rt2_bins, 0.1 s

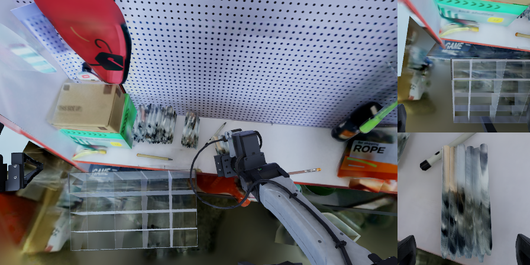R 352 -152 77, 54 10 -83, 19 -98 0, 86. L 266 358 297, 45 -1 -89, 0 -100 1, 98. Camera 108 -30 706, 48 -2 -88, -5 -100 0

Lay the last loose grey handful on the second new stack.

0 129 128 127 128 128 128 32 128 128 128 128 128 128 0
